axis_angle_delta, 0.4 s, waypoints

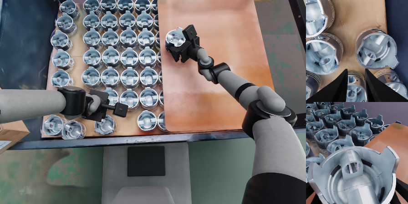R 594 -138 127, 67 63 -38, 68 -73 -1, 81. L 293 157 135, -5 -2 -100, -97 22 5, 24. Camera 168 -23 810, 23 -2 -97, -2 -100 2

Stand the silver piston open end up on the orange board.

right position: -0.3 0.9 -1.5; rotation: 0.51 0.24 0.83 1.0; gripper: 6.8
left position: -0.3 0.1 -2.6; rotation: 0.41 -0.02 -0.91 2.2; gripper: 2.5
